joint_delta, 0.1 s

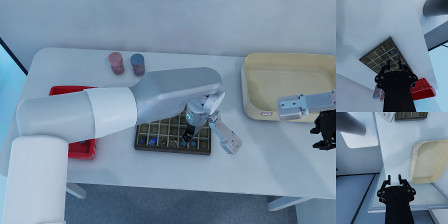R joints 150 52 -146 -101 36 29 80, 383 -294 269, 0 -1 -100, 100 2 0, 29. L joints -100 6 112 -75 -24 29 -68, 432 -11 89, 0 0 -100, -85 53 0, 27. Camera 122 37 862, 45 4 -89, 9 -100 0

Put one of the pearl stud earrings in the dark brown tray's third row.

R500500500500500500500501 L499503501499500500500501
